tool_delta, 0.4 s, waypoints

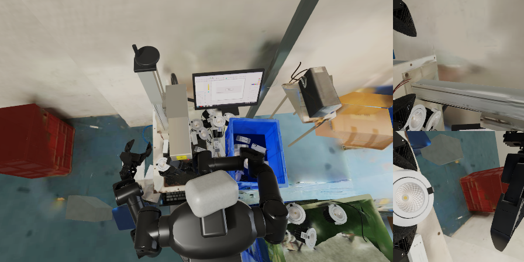R -243 1219 265, -78 58 25, 31 0 95, 88. L -347 1111 390, 16 29 94, 99 -2 -16, 92. Camera 1281, -2 93 37, 100 2 0

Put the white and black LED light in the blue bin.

R491535343473510504482
